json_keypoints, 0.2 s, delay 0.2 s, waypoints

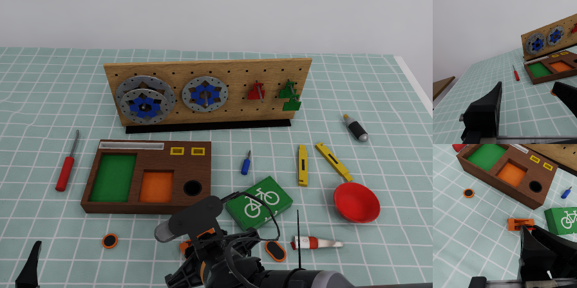R 221 39 53, 57 23 -79, 49 -87 10, 16. L 177 314 151, 96 7 -25, -2 -95 -32, 100. Camera 34 32 551, 63 -2 -78, 0 -100 3
{"right": {"points": [153.1, 11.4, 148.6, 212.1, 54.3, 51.7, 229.8, 23.1, 55.3]}, "left": {"points": [61.7, 305.2, 181.6, 176.5, 256.9, 131.8, 178.5, 370.2, 170.4]}}

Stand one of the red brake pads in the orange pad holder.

{"right": {"points": [157.5, 1.2, 141.3, 214.6, 44.9, 44.6, 224.4, 27.5, 44.6]}, "left": {"points": [61.7, 305.2, 181.6, 176.5, 256.8, 131.8, 178.5, 370.2, 170.5]}}
